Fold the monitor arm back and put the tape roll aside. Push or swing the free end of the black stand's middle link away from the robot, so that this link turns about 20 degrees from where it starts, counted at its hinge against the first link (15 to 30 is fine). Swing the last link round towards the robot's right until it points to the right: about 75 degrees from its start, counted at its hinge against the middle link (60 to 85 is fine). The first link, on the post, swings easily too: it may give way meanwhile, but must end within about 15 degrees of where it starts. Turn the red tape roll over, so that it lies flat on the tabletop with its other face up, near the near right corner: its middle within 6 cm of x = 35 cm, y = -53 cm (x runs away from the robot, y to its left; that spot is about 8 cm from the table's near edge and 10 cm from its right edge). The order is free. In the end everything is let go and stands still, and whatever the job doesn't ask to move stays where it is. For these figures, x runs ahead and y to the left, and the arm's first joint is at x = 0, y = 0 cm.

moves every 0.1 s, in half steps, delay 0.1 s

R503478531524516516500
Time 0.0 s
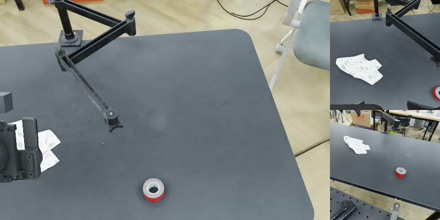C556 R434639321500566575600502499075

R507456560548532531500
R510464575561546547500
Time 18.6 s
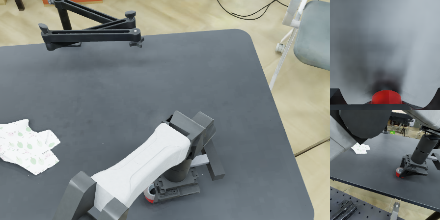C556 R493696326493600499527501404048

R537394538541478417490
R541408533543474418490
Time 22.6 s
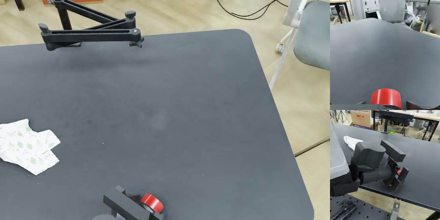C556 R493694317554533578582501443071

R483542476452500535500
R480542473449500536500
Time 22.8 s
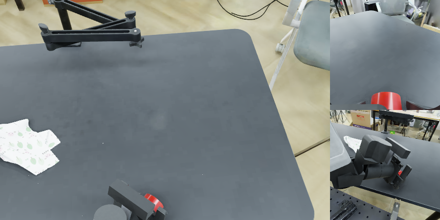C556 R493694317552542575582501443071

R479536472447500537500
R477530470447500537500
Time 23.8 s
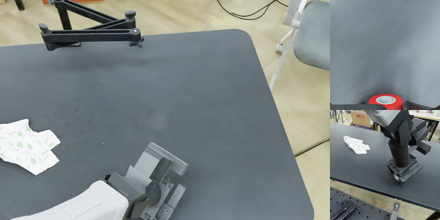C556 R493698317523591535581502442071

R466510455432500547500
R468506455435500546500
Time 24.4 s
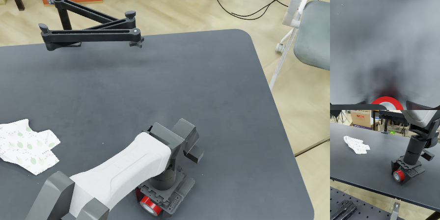C556 R493699317495600498581502441071

R492488488469500520500
R498486499480500512500
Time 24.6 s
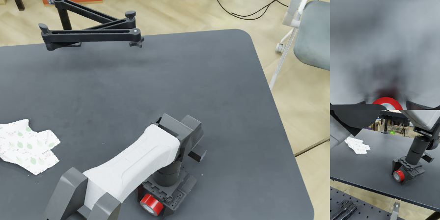C556 R493699317489599490581502441071

R497486497487500506500
R493490491490500505500
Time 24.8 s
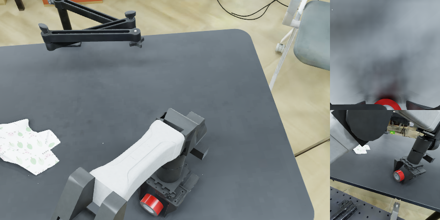C556 R494698318488598487581502441071

R490498487490500505500
R492504488490500503500
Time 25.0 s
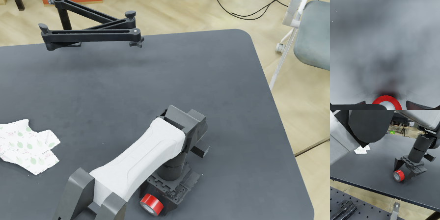C556 R494697318487598486581502441071

R496506494493500502500
R498508495495500502500
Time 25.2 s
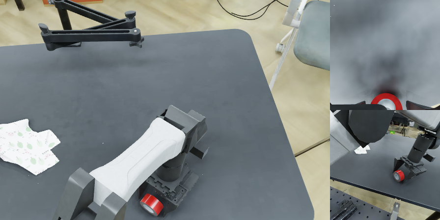C556 R493697317486598485581502441071

R499508497
R499504497
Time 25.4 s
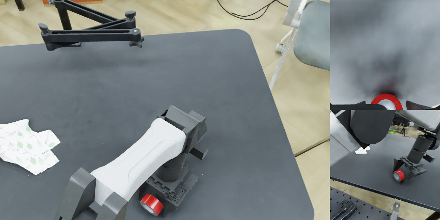C556 R493697317485598484581502441071

hold
hold
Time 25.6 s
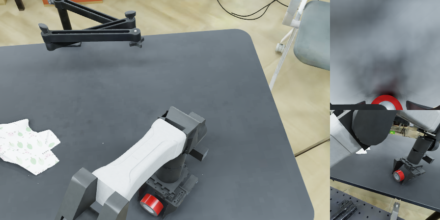C556 R493698317485597483581502441071

hold
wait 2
R501498503501500498460
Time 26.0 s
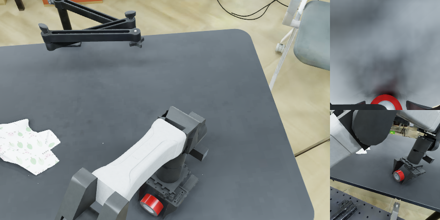C556 R493698317485597483581502441071

R501498503501500498460
R501498503501500498460
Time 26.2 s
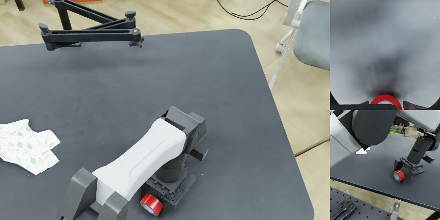C556 R493698317485597483581502441054

R499498502500500500460
R499498502500500500460
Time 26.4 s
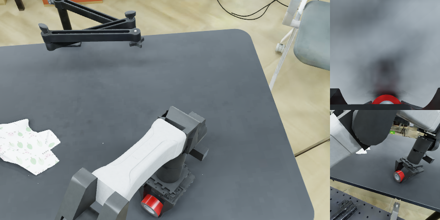C556 R493698317485597483581501441048

R499500502500500500460
R517478524520500486490
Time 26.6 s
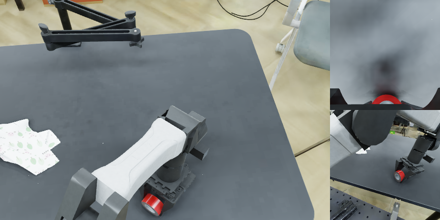C556 R494697317486598483581501441048

R537456549539502470490
R546442546554504461490
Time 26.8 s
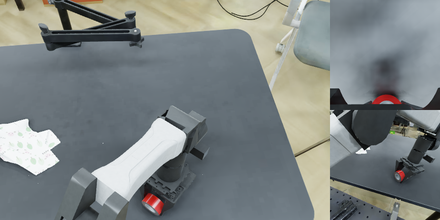C556 R494698317487598485581501441048

R558428544563506454490
R579430535567510449490
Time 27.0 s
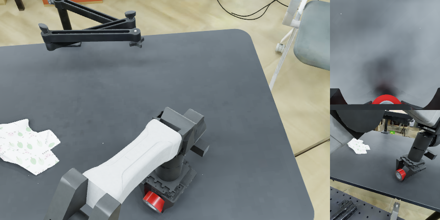C556 R495695319494600494581501441048

R603442534570516446490
R642458532569520443490
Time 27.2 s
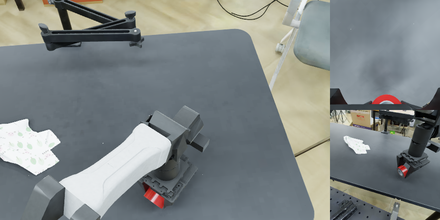C556 R497689320505600509580501440048

R668466531570522441490
R693468539569522439490
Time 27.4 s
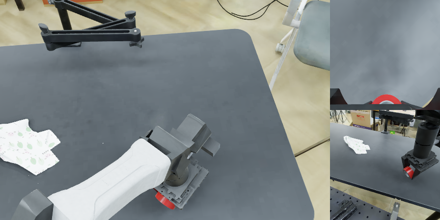C556 R506688319517596522576501435048

R702464542568520436490
R703456547565516433490
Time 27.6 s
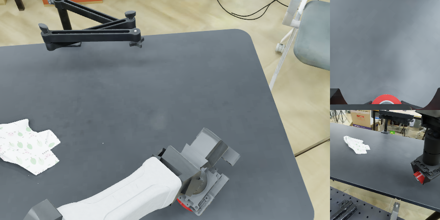C556 R519689319531590532571501429048

R700458548561514431490
R681476542556512434490
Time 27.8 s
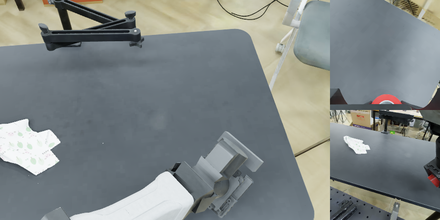C556 R535686321547578542566501425048

R661496533550512438490
R632506524546510443490
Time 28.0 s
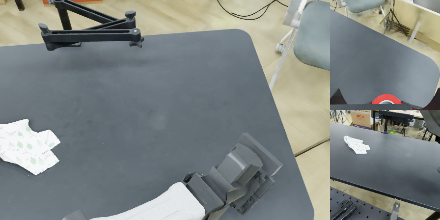C556 R548685324560563549563501422048

R617498520544510442490
R589502513540508447490
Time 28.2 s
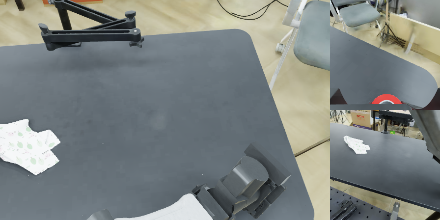C556 R557690325568552552560501420048

R568510507536508452490
R549514502527506463490
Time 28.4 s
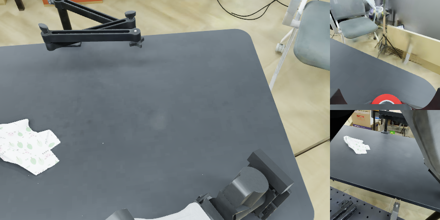C556 R563693326574540554559500419048

R541516499522504472490
R530506495514504480490
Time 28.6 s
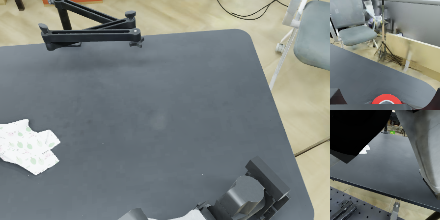C556 R566696327577532556558501419048

R523500492512504485490
R516504491507502492490
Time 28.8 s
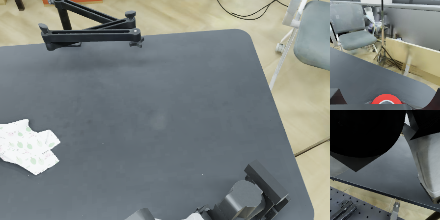C556 R568697328578526556558501419048

R513506490505502493490
R511506489503502497525
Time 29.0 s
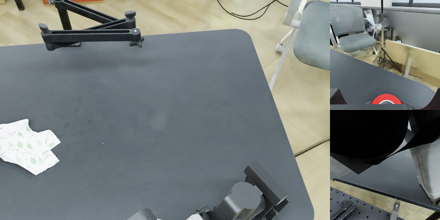C556 R568697328579524556558501419048

R509506488503502497525
R509506488503502499524
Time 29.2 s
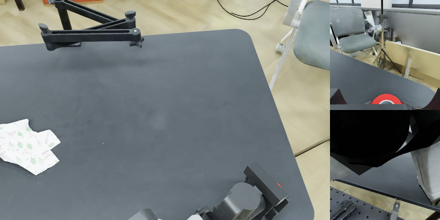C556 R568697328579523557558501419057

R509506488503502499507
R509504488
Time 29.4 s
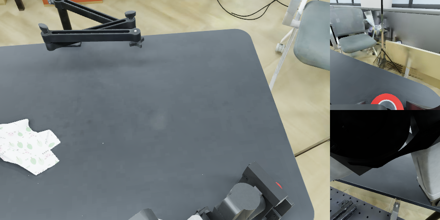C556 R569697328579523556558501418071

R508502490
R504500495
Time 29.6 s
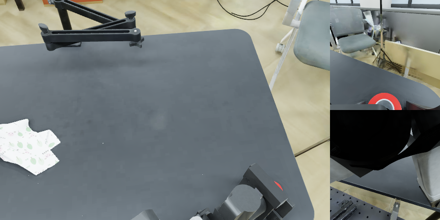C556 R569698327580523556557501418071

R488472493495500509500
R475448488486498518500
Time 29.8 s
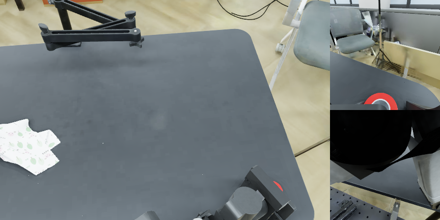C556 R570698326580523555557501418071

R454418476481498527500
R438390465479498531500
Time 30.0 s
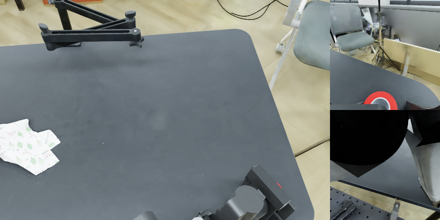C556 R569697325579528555557501418071

R425392456480498529500
R415418448479498531500
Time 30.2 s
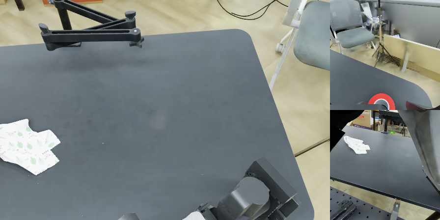C556 R566686323578533554556501417071

R413472447478498530500
R417516448477500532500
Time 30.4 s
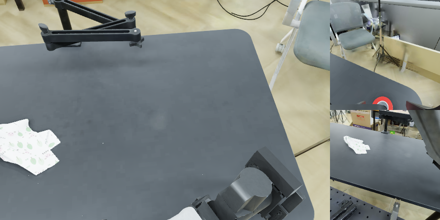C556 R562676321577536553556501417071

R435534462481500527500
R453530473486498520500
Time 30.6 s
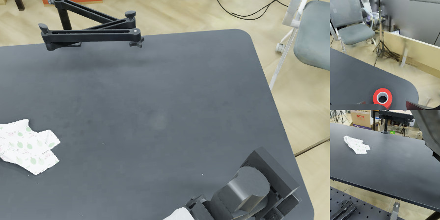C556 R558676318575542552556502417071

R468510483491498512500
R476496489495498507500
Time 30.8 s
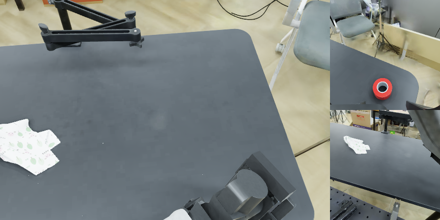C556 R556680316572547550556502417071

R480490490496498505500
R480490490
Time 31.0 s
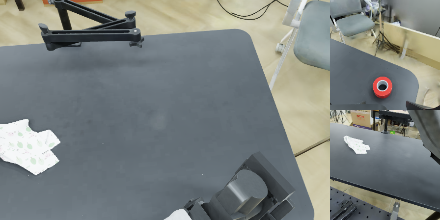C556 R555680316572548550556502417071

R483488493
R491488496
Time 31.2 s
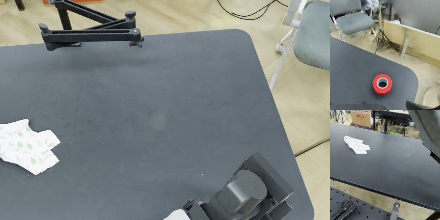C556 R554680315571550549556502417071

R496492500
hold
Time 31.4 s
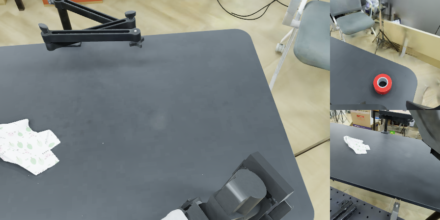C556 R553678315571550549556502417071

R497504501
R498504499
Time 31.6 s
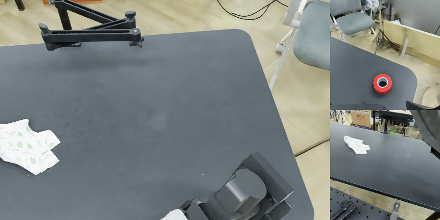C556 R553678315571550549556502417071

hold
hold
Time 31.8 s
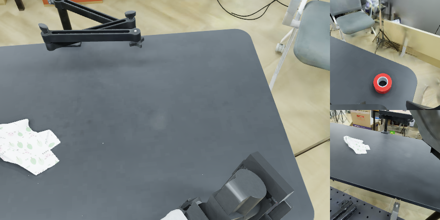C556 R553679315571550549556502417071

hold
hold
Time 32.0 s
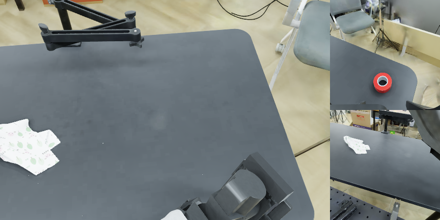C556 R553679315571551549556502417071

hold
hold
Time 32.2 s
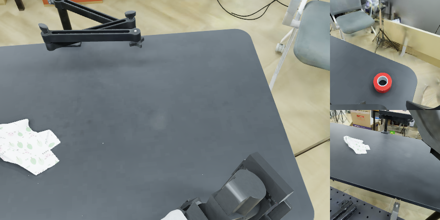C556 R553679315571551549556501417071

hold
hold
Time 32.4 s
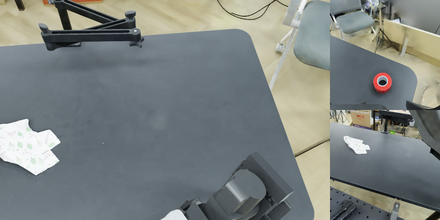C556 R553679315571551549556501417071

hold
hold
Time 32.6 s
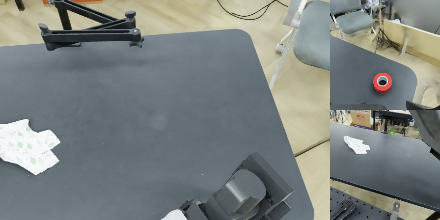C556 R553679315571551549556501417071

hold
hold
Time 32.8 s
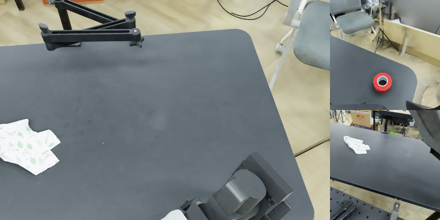C556 R553679315571551549556501417071

hold
hold
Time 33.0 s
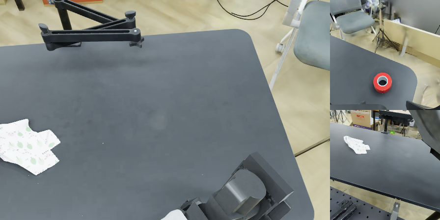C556 R553679315571551549556501417071

done
